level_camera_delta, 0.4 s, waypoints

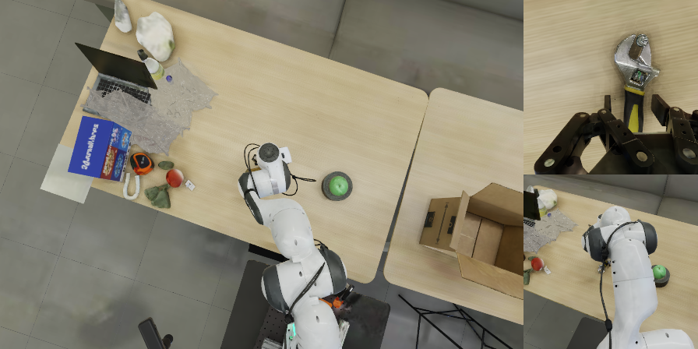R 24 1381 175, 1 100 -3, -87 2 48, 55. Camera 1403, 0 99 10, 100 0 0

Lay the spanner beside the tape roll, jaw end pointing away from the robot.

R497510505503500501499
